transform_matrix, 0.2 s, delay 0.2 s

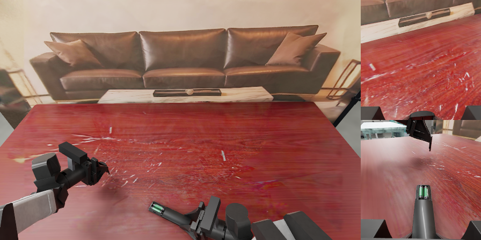R 321 -21 9, 40 88 -25, 91 -41 0, 33. L 484 289 77, 83 -44 -34, -48 -88 -2, 32. Camera 81 -7 703, 73 1 -69, 1 -100 0
right matrix: 0.097 0.913 0.397 0.321 0.226 -0.408 0.884 -0.021 0.969 0.004 -0.246 0.009; gripper: 0.033
left matrix: 0.289 -0.476 0.831 0.484 -0.177 -0.879 -0.442 0.289 0.941 -0.019 -0.338 0.077; gripper: 0.032

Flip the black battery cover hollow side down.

right matrix: 0.155 0.909 0.388 0.313 0.247 -0.416 0.875 -0.023 0.956 -0.040 -0.289 -0.004; gripper: 0.020
left matrix: -0.042 -0.626 0.778 0.515 -0.067 -0.776 -0.628 0.277 0.997 -0.079 -0.009 0.091; gripper: 0.021
